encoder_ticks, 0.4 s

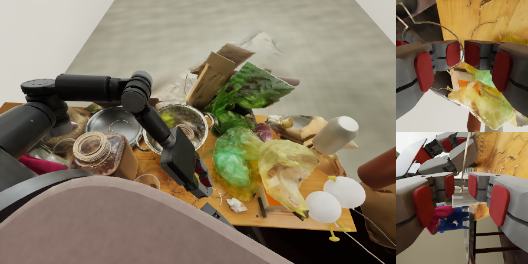R joints -118 73 -158 82 -5 29 -108, 196 78 144, 32 95 -7, -2 -7 -100, 29. L joints 30 59 -11 -92 98 -59 6, 269 99 110, 1 -52 -85, 88 41 -25, 7. Torso joints 320. Base. Head 29 56. Camera 71 39 793, 49 26 -83, 48 -88 1
705,2882,252,2978,1991,2381,824,29,2389,2721,1926,1006,3164,1378,2112,7,320,0,0,2048,2374,2686

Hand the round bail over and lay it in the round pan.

686,2831,260,3013,1990,2399,830,38,2389,2721,1926,1006,3164,1378,2112,6,320,0,0,2048,2374,2686
